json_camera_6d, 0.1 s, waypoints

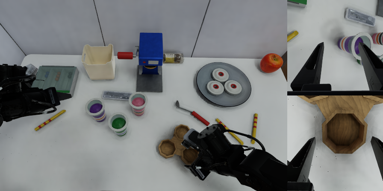R 167 205 600, -26 23 94, 72 -60 35, 79. L -260 9 583, 34 -9 94, 89 -27 -35, 51. Camera 656, 0 -50 -86
{"right": {"position": [0.167, 0.205, 0.600], "rotation": [-0.639, -0.769, 0.009, 0.723, -0.596, 0.350], "gripper": 0.079}, "left": {"position": [-0.260, 0.009, 0.583], "rotation": [-0.289, -0.957, 0.010, 0.894, -0.274, -0.354], "gripper": 0.051}}

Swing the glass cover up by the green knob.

{"right": {"position": [0.168, 0.195, 0.584], "rotation": [-0.631, -0.775, -0.017, 0.723, -0.597, 0.348], "gripper": 0.080}, "left": {"position": [-0.330, 0.007, 0.619], "rotation": [-0.135, -0.940, -0.313, 0.981, -0.082, -0.176], "gripper": 0.050}}
